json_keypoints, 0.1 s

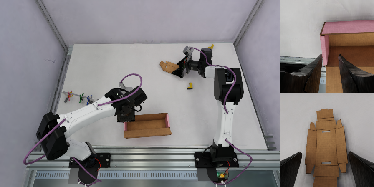R 538 -163 32, 43 85 -30, 87 -48 -12, 85. L 169 120 113, 32 5 -95, 3 -100 -4, 29. Camera -167 21 946, 50 4 -87, 0 -100 -4
{"right": {"points": [486.9, -265.5, 67.7, 492.7, -138.0, 38.6, 583.7, -188.0, 25.6]}, "left": {"points": [130.9, 114.3, 226.4, 170.0, 95.8, 111.9, 168.6, 144.5, 113.9]}}

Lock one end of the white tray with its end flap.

{"right": {"points": [480.6, -262.5, 53.5, 486.8, -136.1, 19.9, 579.0, -185.8, 13.7]}, "left": {"points": [131.0, 114.1, 226.5, 170.2, 95.1, 111.9, 168.7, 144.9, 114.0]}}
